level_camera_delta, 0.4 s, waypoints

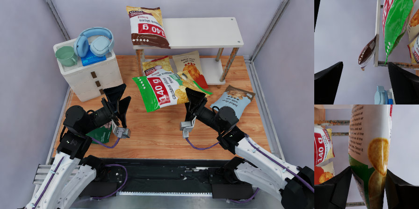R 105 652 430, -81 -7 58, 4 -100 -5, 54. L -121 577 385, 86 -8 50, 7 100 4, 82. Camera 953, -2 86 51, 100 2 0

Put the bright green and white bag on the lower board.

R537504499477543503495 L477571501469468495501
